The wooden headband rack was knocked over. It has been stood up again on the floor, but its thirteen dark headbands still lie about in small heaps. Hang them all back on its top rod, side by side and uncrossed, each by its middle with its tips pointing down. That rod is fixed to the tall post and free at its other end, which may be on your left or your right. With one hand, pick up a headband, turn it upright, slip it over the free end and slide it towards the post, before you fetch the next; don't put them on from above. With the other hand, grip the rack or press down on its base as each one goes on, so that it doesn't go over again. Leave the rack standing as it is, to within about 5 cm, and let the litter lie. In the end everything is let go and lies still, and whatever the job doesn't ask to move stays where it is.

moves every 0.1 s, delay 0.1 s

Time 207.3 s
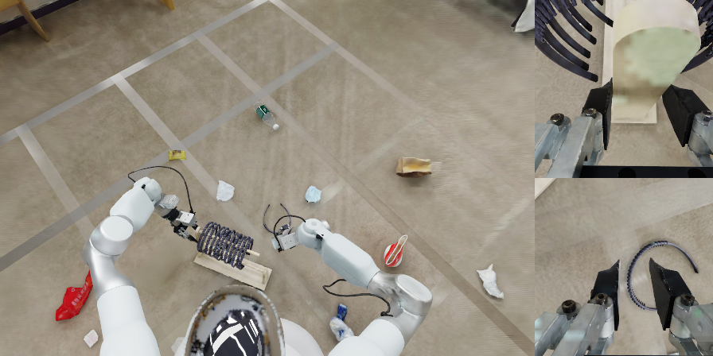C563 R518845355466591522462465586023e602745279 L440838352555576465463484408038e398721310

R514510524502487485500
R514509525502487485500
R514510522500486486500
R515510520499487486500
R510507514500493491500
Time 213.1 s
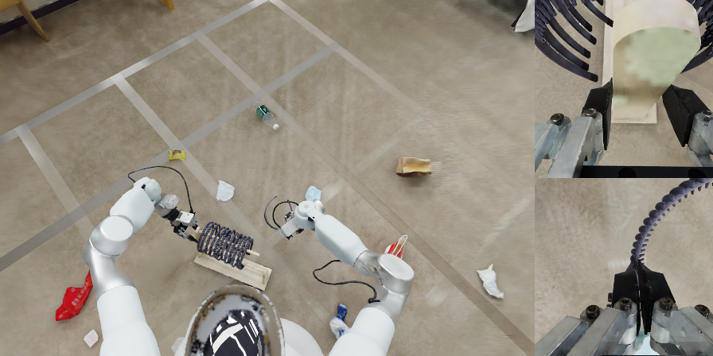C563 R530852369484597519441475577003e594743291 L440838352555576465463484408038e398721310

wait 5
R496492492499506505498
R491485484499512510498
R490483480499514512498
R488484478498513513498
R489485479497513513498
R491485479497513513498
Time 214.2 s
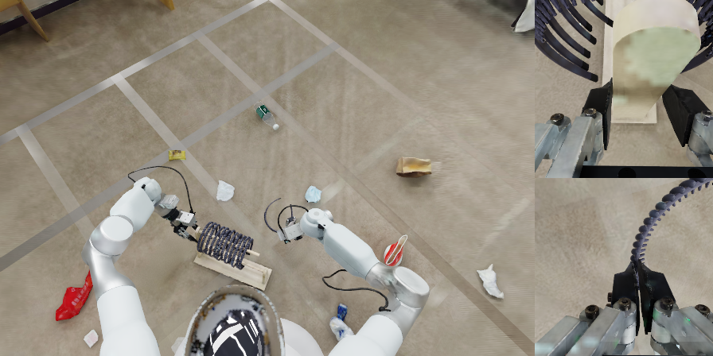C563 R525845361470593521465468588004e602743281 L440838352555576465463484408038e398721310

R490485479496513513498
R491485479496513513498
R490484480496513513498
R491485479495513513498
R491484480494512513498
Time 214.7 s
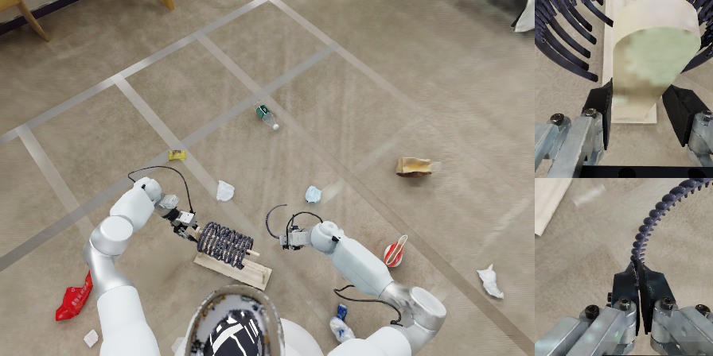C563 R520837351454585525496470595004e610745268 L440838352555576465463484408038e398721310

R492483480494512513498
R492483481493512513498
R492483479493511513498
R492482480493510513498
R493483480492510514498e507501473
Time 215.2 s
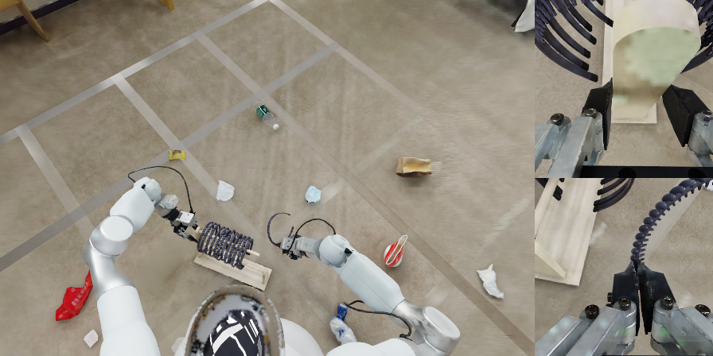C563 R515828341440575527523485596004e615744255 L440838352555576465463484408038e398721310

R493482482491510514498e506501474
R493483481491510513498
R494482482491510513498
R494483481491509513498
R495483483491508513498
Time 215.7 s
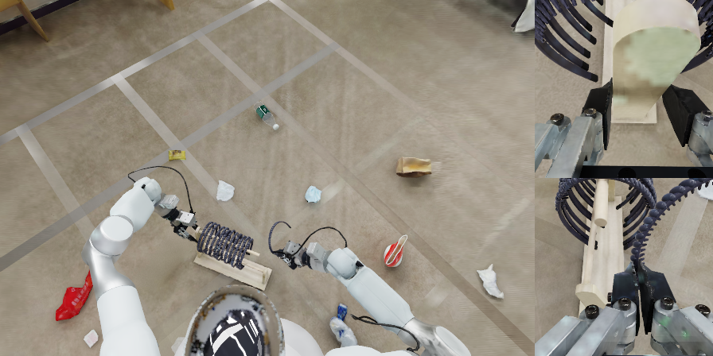C563 R511819331427562528542509590004e618744243 L440838352555576465463484408038e398721310

R495483483490507514498
R496485485489507514498
R497486484489507513498
R497487485489506513498
R498487485489506514498
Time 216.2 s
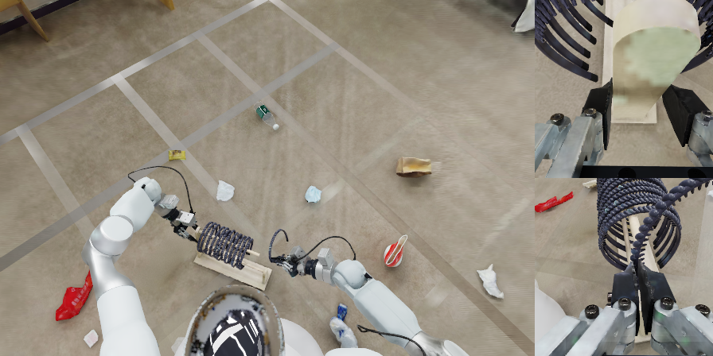C563 R508810323416547528548537580004e620741235 L440838352555576465463484408038e398721310

R499489488488506514498
R500492488488505513498
R500493490488504513498
R500495490487503514498
R499497494488503514498
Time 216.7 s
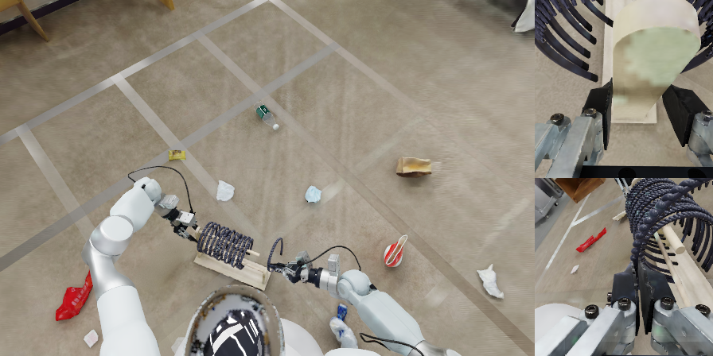C563 R507803317408529527540565565004e620741230 L440838352555576465463484408038e398721310

R499499496488503514498
R493502497493501513498
R487505499498499511498e480527498
R482510502500499506498e480527500
R481514506
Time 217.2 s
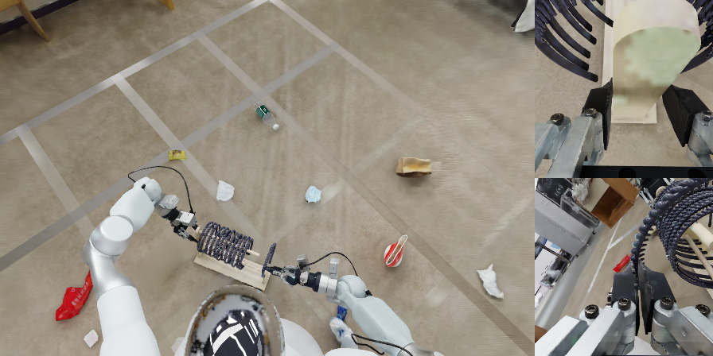C563 R503802315404511525524579556004e614749229 L440838352555576465463484408038e398721310

R484519504
R488523502
R491526503
R491527504502501499498
R487525506506500497498
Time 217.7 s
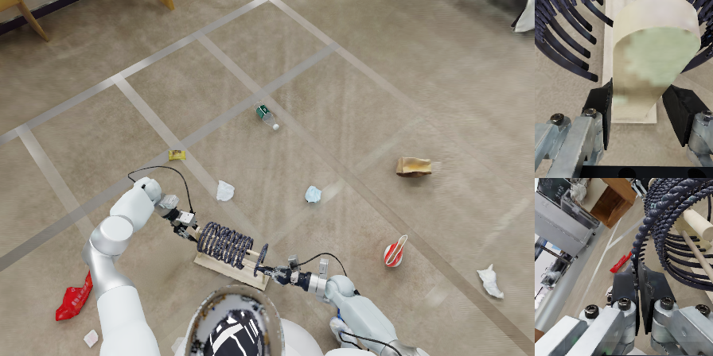C563 R496812317404510526523579557004e607758231 L440838352555576465463484408038e398721310

R486521507508500496498
R489513507507500497498
R490509505505500497498
R489507505504500497498
R489505504504500498498
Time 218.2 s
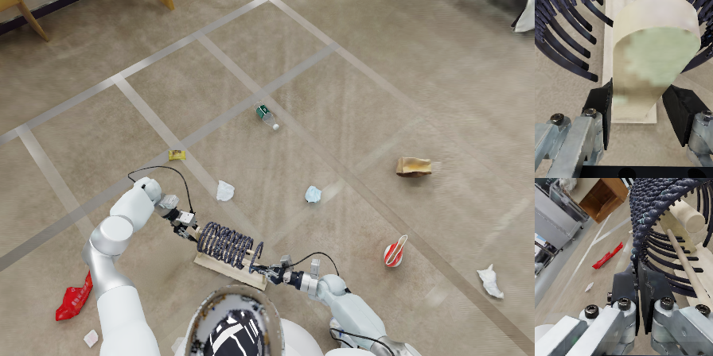C563 R490820320405513527528571565004e602763234 L440838352555576465463484408038e398721310

R491504503504500498498
R493505503503500498498
R492503503503500498498
R492504503503500498498
R492503502
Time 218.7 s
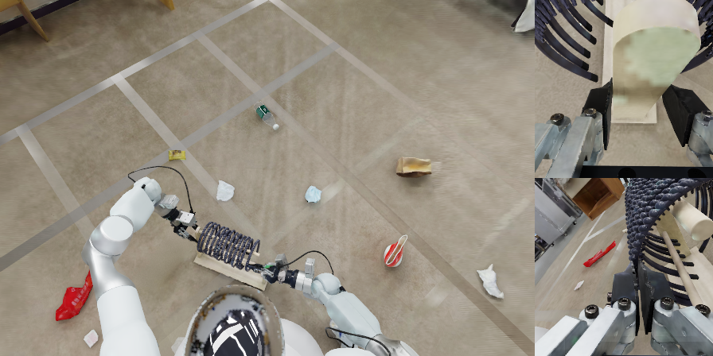C563 R487822321405515528531566569004e599765235 L440838352555576465463484408038e398721310

R494501502502500500498
R498502501
hold
hold
hold
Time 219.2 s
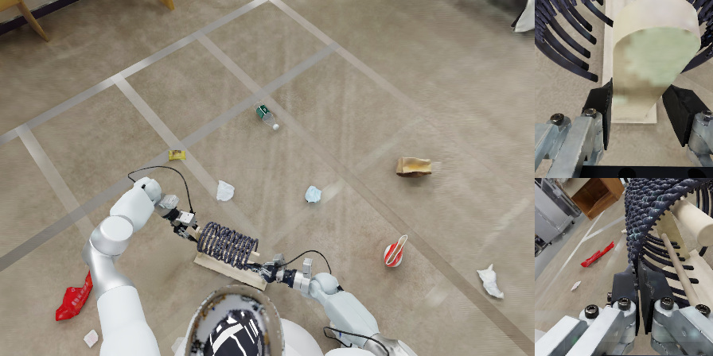C563 R485823322405515528531564570004e598766236 L440838352555576465463484408038e398721310

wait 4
R500500500500500500521
R500500500500500500521
R500500500500500500516
R500500500500500500506
hold
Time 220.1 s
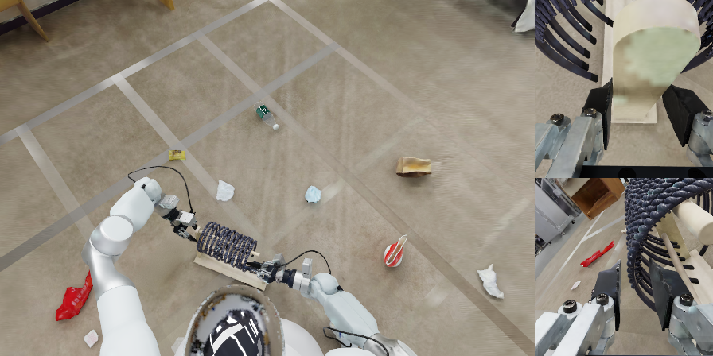C563 R485823322405515528531564570022e598766236 L440838352555576465463484408038e398721310

hold
hold
R508498497
R516497495
R518489493
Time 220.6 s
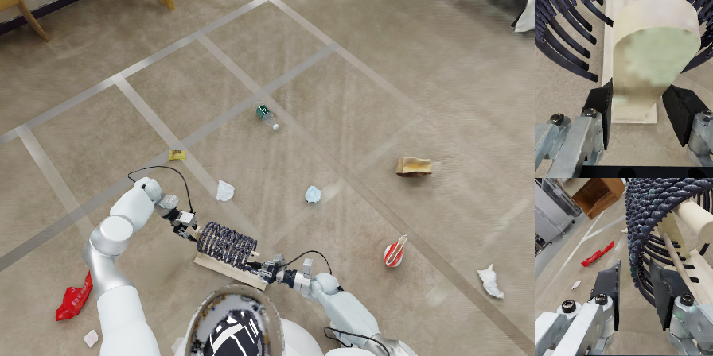C563 R486822321405515528531564570023e600764235 L440838352555576465463484408038e398721310

R515480492
R514469490
R515464488
R516460487
R516458486
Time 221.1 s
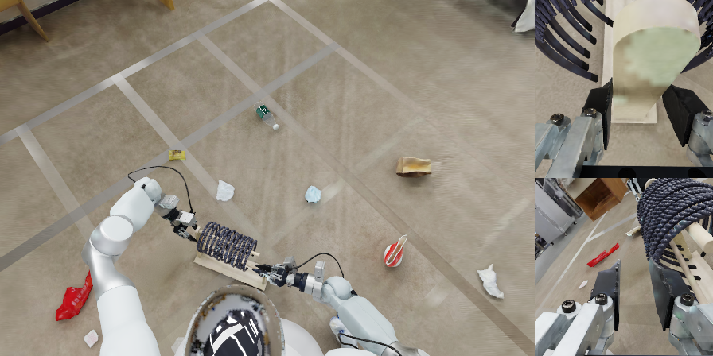C563 R495811316405515529532564570023e609756230 L440838352555576465463484408038e398721310

R510473491
R502490496
R499499498
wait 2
L500500500500500500528
L500500500500500500528
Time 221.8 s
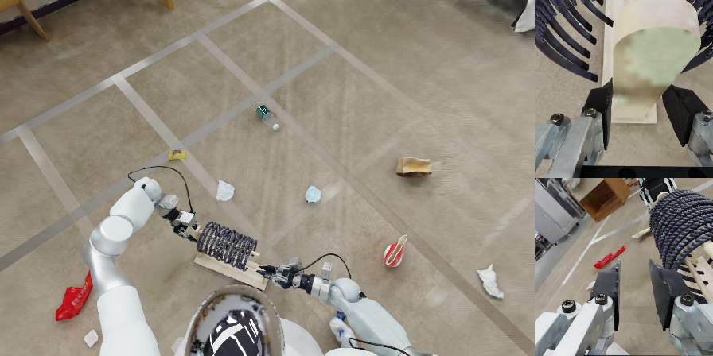C563 R498802313405515528531564570023e615749227 L440838352555576465463484408038e398721310

L500500500500500500525
L500500500500500500511
hold
hold
hold
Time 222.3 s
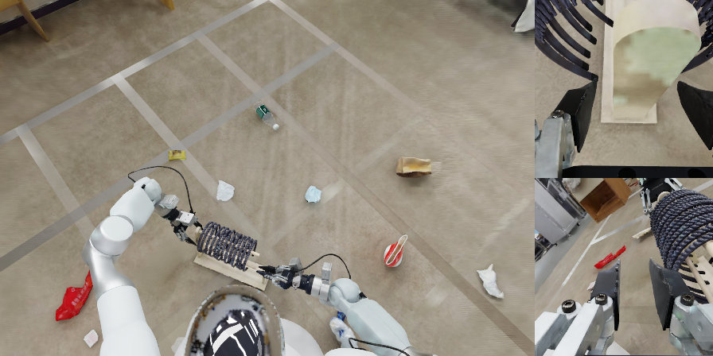C563 R498802313405515528531564570023e615749227 L440838352555576465463484408064e398721310

hold
L492490504
L485480509
L480474514
L481474514
L482474513
L481474514
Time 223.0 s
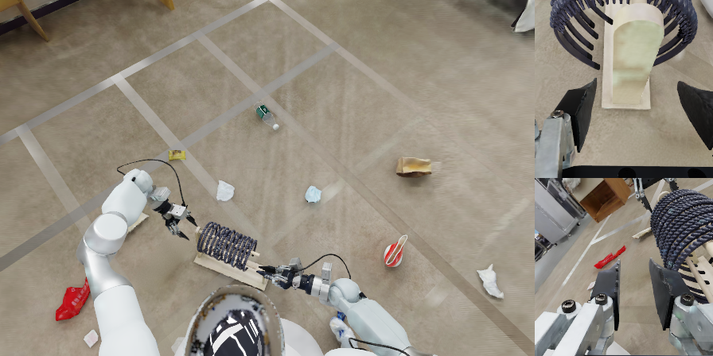C563 R498802313405515528531564570023e615749227 L433828356555576464463484409064e396718310

L488484509
L495495504
hold
hold
hold
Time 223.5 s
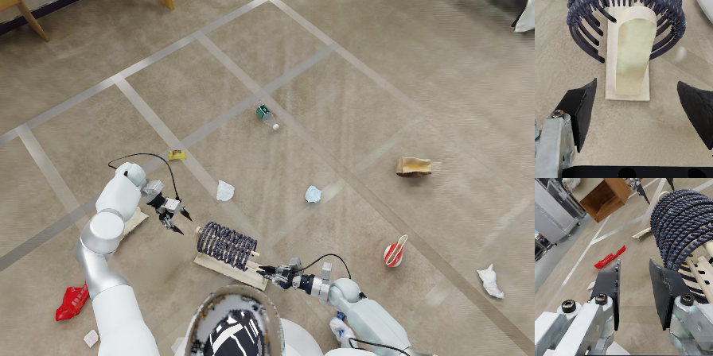C563 R498802313405515528531564570023e615749227 L429823359555576465463484408064e396716310

hold
hold
hold
hold
hold
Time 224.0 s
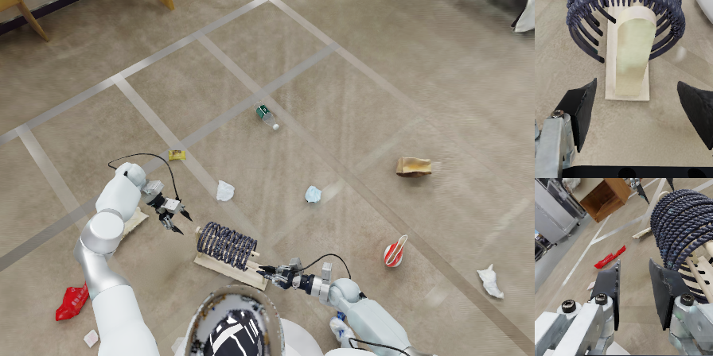C563 R498802313405515528531564570023e615749227 L429823358555576465463484408064e396716310

hold
hold
hold
hold
hold
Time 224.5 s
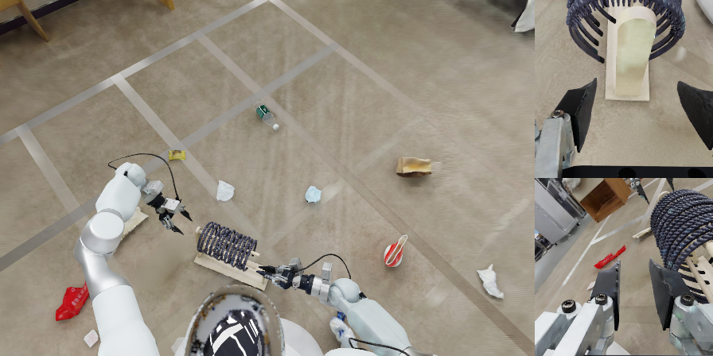C563 R498802313405515528531564570023e615749227 L429823358555576465463484408064e396716310

done
